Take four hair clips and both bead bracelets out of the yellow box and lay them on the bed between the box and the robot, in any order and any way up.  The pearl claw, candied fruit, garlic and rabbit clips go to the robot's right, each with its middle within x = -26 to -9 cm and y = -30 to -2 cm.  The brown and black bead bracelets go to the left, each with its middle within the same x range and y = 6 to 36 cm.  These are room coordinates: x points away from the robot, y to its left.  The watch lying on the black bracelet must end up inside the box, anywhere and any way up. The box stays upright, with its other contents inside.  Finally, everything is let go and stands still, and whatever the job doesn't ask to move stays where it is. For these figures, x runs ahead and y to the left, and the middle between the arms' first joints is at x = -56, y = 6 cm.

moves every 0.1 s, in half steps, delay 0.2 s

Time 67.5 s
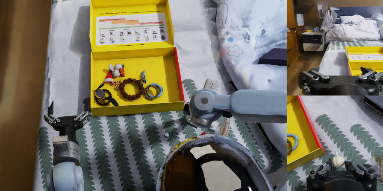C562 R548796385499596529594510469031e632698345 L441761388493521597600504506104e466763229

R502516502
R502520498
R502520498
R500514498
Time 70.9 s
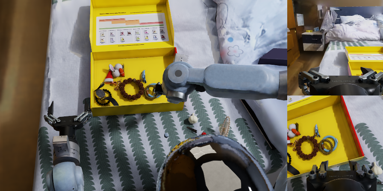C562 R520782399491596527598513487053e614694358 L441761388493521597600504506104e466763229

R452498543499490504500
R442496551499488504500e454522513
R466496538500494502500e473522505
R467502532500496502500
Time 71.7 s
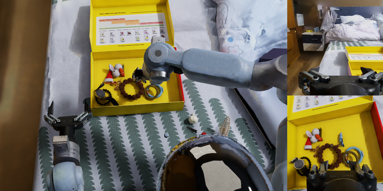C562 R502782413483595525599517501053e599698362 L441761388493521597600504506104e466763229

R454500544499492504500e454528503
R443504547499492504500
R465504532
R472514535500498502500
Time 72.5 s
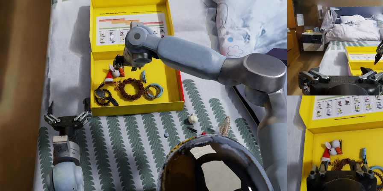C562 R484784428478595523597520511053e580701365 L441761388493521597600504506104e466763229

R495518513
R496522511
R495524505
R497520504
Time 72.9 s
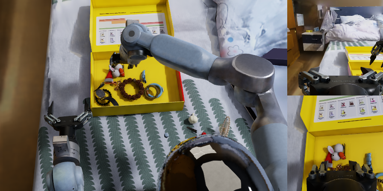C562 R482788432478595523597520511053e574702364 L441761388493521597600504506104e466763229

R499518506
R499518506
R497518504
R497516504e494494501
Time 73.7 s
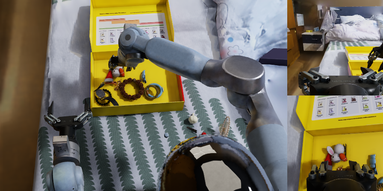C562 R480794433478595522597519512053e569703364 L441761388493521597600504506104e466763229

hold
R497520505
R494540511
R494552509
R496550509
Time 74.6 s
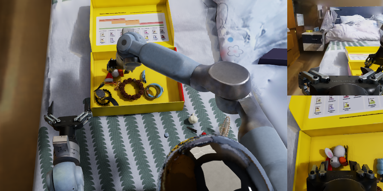C562 R478803436478595522597520511053e561706362 L441761388493521597600504506104e466763229

R502504498500500500488
R502504498500500500488
R502504498500498500488
R502504498500498500488
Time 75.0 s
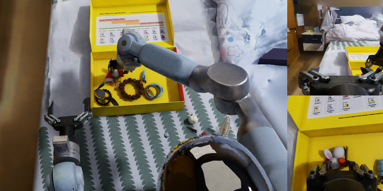C562 R478804437478595523597520511046e561707361 L441761388493521597600504506104e466763229

R503504496498500500488
R501504496498500500494
R500502498500500500494
R503484495500500500494
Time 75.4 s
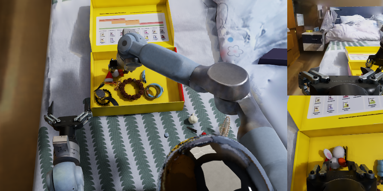C562 R478804437477595523597520512044e561707362 L441761388493521597600504506104e466763229

R506464491500500500504
R506438491
R503422486
R501430486
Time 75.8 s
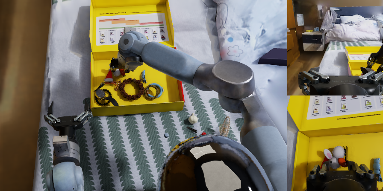C562 R480800436478595523597520511044e565705363 L441761388493521597600504506104e466763229

R499442487
R498470491
R496488497
hold
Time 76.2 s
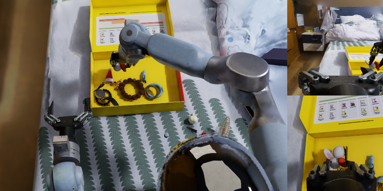C562 R481788434478595523597520512044e571700365 L441761388493521597600504506104e466763229

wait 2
R514482480
R530462461
R533460450
R529466441
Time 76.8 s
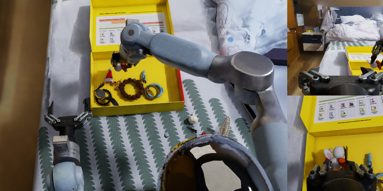C562 R483786431478595523597520511044e576699365 L441761388493521597600504506104e466763229

R532476435
R519482459e541518490
R519490459e537526487
R530498443
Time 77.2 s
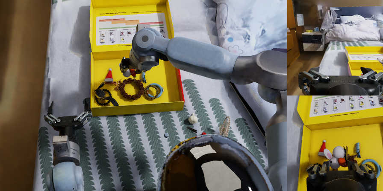C562 R491780421478595523597520511044e590698364 L441761388493521597600504506104e466763229

R544498438
R521496455
R521498455
R533500448
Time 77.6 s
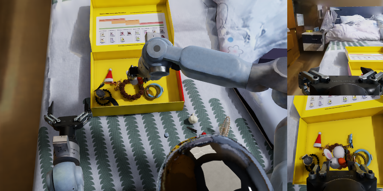C562 R498779412478595523597520511044e600701362 L441761388493521597600504506104e466763229

R543502439
R524502454
R526502454e532510484
R536502446
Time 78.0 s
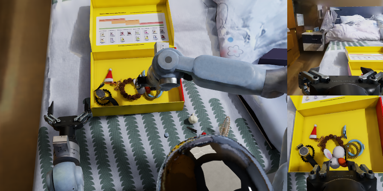C562 R504778402477595523597521511044e609701358 L441761388493521597600504506104e466763229

R543502439
R523498458
R525500456
R536502446
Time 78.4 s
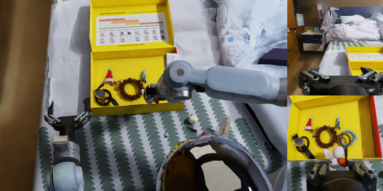C562 R511778393477595523597520511044e617702354 L441761388493521597600504506104e466763229

R546504436
R525502456
R527502457
R537502448
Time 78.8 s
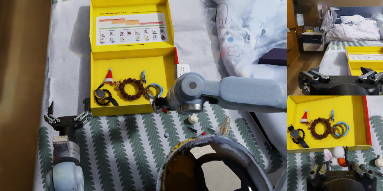C562 R518778383477595523597521511044e625701350 L441761388493521597600504506104e466763229

R544506436
R526504454
R523518458e522490484
R530530455e527492477
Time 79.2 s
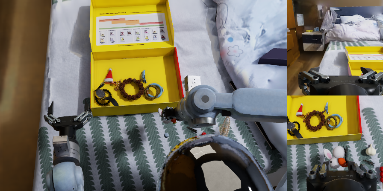C562 R525779374478595523597520511044e632700344 L441761388493521597600504506104e466763229

R540538445
R522524462
R512540474
R507554485
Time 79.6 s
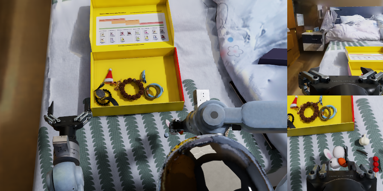C562 R532784366478595523597520511044e637699340 L441761388493521597600504506104e466763229

R514562480
R511548488
R507530493
R503526496
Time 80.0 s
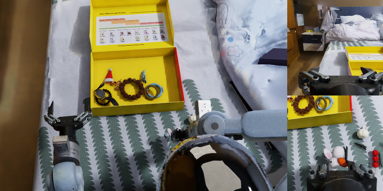C562 R533793362477595523597521512044e638702338 L441761388493521597600504506104e466763229

R500526500
R503526496
R502522498
R500520498
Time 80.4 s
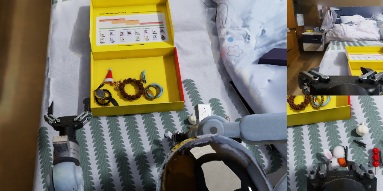C562 R534798362477595523597520512044e638704338 L441761388493521597600504506104e466763229

R500518498
R500518498
R500512500
R500510500
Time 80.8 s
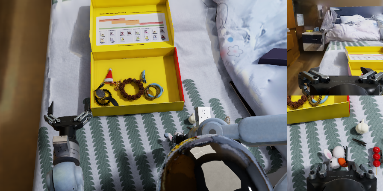C562 R534801361477595523597520512044e638705338 L441761388493521597600504506104e466763229

R500510500
R500508498
R500504498
hold
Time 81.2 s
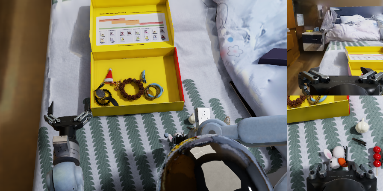C562 R534803361477595523597520512044e637705338 L441761388493521597600504506104e466763229

hold
hold
R498502500500500500515
R498502500500500500515
R500502500500500500511
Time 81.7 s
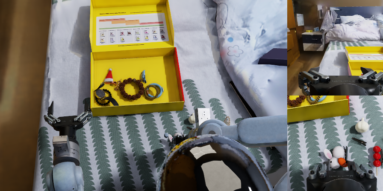C562 R534803361477595523597520512046e637706338 L441761388493521597600504506104e466763229

hold
hold
hold
hold
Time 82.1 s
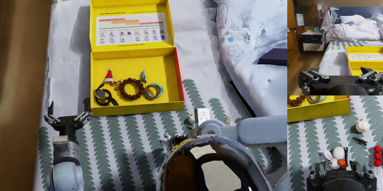C562 R534803361477595523597520512058e638705337 L441761388493521597600504506104e466763229

R507474493
R513450486
R520418494
R527402499
R539406528
R545420548
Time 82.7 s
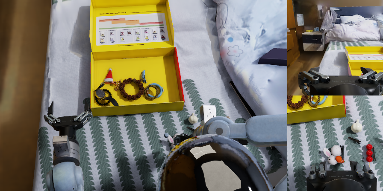C562 R538793359478595522597520511058e642700334 L441761388493521597600504506104e466763229

R553430570
R554436576
R559440582e526478463
R559442580e521484468
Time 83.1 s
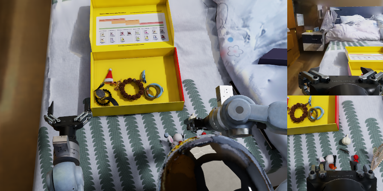C562 R548778368477595521597520512058e650690326 L441761388493521597600504506104e466763229

R549452567
R539458557
R520476533
R507490514
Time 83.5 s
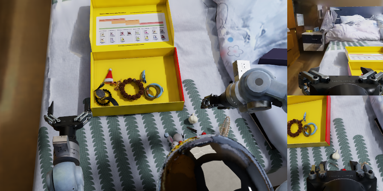C562 R559768382478595522597520512058e654686320 L441761388493521597600504506104e466763229

hold
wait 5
L518508510493496496500
L539516520483494494500
L559510531478492489488e502514558
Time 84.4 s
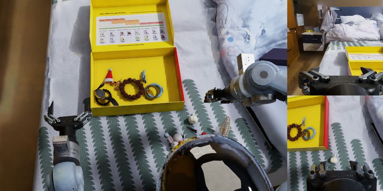C562 R560766384478595523597520511058e655685319 L441762388493523597600504507104e466763230

L557508532474490488488e449508569
L561506531473492490480
L553506529473492492486
L552516525467492493482e341448639
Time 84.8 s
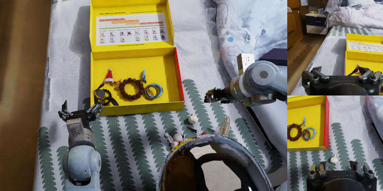C562 R560766384477595523597520512058e655685319 L450766394488541590599496515092e461764242

L552516527465492493488e400452649
L545510528465490493484e456462644
L539504530471490492489
L539504530473490490484
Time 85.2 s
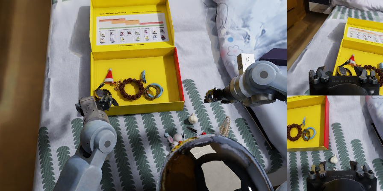C562 R560766384477595523597520512058e655685319 L460770398485562577597493524072e438757265

L540512525469490490488e531476605
L537510526469488490483e411372643
L537510528469488490488
L504506531469486502480e423320637
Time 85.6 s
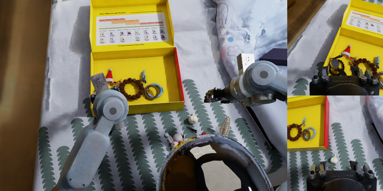C562 R560766384477595523597520512058e655685319 L470774402488579560594489533053e439750289

L514506533472488498485e492370609
L524514533473488494490
L530522531471486492500
L530534525473488492500e555452562
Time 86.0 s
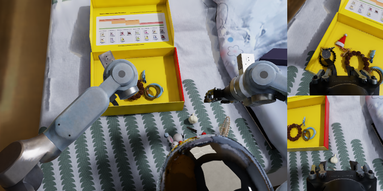C562 R560766384477595523597520512058e655685319 L477777407490592539590492543033e427721314

L515536526478490496500e547460549
L506534520482492496500
L503522513488494498500
L498520508494496499500e513476517
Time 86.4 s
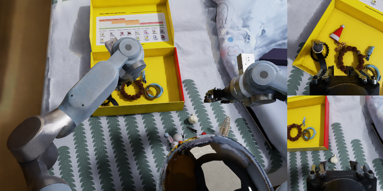C562 R560766384477595523597520512058e655685319 L483784412493598521586495550031e437713325

L499520506e503472513
L491518504
L495518503498498502500
L500516502
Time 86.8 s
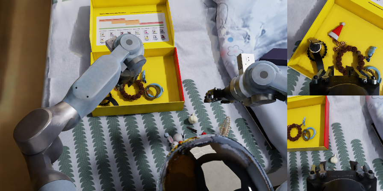C562 R560766384477595523597520512058e655685319 L484788414494598517585496552031e440710328

L500518500e505488507
L500518500e503486507
L493510503498500502500
L498504502
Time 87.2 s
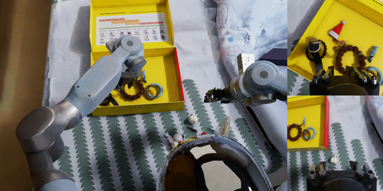C562 R560766384477595523597520512058e655685319 L484792414494599516585496553031e441709329

hold
hold
hold
hold
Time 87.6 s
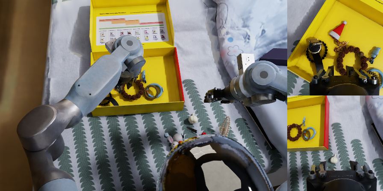C562 R560766384477595523597520512058e655685319 L483793414494599515585497553031e442708330

L500506502
L500512502
L500516502
L498518502
L498514502
L498514502
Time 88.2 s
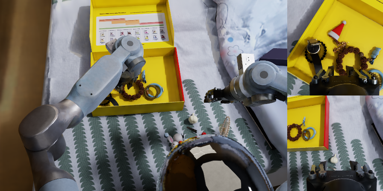C562 R560766384477595523597520512058e655685319 L483795415494599515585497553031e443709330

L500516502
L500518500
L498518500
L498516500
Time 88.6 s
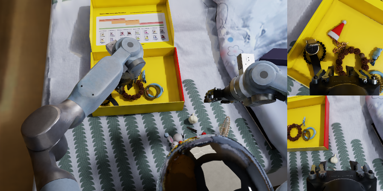C562 R560766384477595523597520512058e655685319 L483797415494599515585497553031e444709330

L498518500
L498518502
L498518500
L498518500
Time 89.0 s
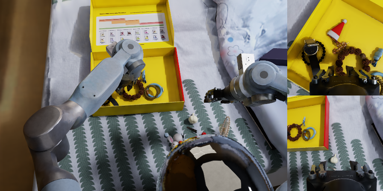C562 R560766384477595523597520512058e655685319 L483800416494599515585497553031e445710330

L498514500
L498512500
L498510500
L500510500
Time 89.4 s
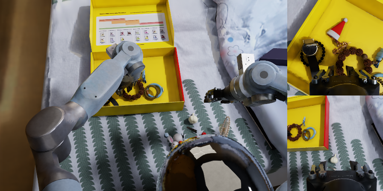C562 R560766384477595523597520512058e655685319 L483802416494599515585497553031e445711330

L498510500
L498510500
L498512500
L500500500
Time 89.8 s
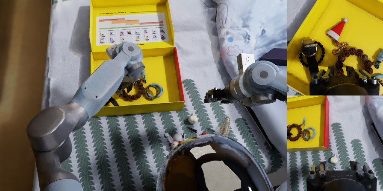C562 R560766384477595523597520512058e655685319 L483803416494599515585497553031e446712330

L500500500
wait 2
L500500500
L500498498
L500498498500500500494
L500500500500500500494
L498500500500500500488
